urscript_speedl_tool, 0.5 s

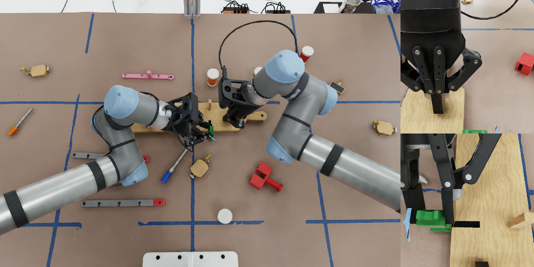R 101 783 349, -34 94 -1, -2 0 100, 0. L 35 760 295, 71 70 3, 3 1 -100, 28. Camera 813, 1 94 35, 100 -2 0

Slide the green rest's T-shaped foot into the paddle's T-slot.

speedl(in_tool([0.000, 0.000, 0.000, 0.00, 0.00, 0.00]), a=5) # right
rq_move(253) # right
speedl(in_tool([-0.001, -0.006, 0.001, 0.00, 0.00, 0.00]), a=5) # left
rq_move(254) # left
